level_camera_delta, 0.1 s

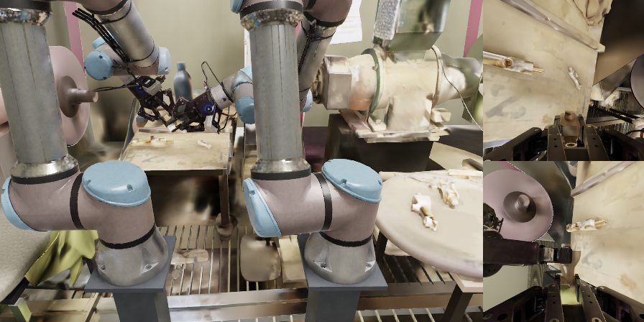R -229 428 1028, -86 51 1, 51 85 8, 23. L -245 426 1069, 53 85 5, 83 -53 18, 28. Camera 565, 0 48 88, 100 1 0

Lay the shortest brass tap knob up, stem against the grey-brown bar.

R502498501500500500520 L500500499499500500472
